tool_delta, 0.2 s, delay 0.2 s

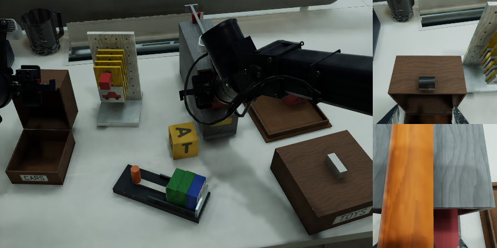R 61 504 553, -15 74 65, 98 1 22, 43. L -276 419 484, 3 58 82, 100 -1 -4, 45. Camera 602, 0 73 68, 100 0 0

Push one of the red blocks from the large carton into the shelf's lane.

R504500504501500499494 L500500500500500500499
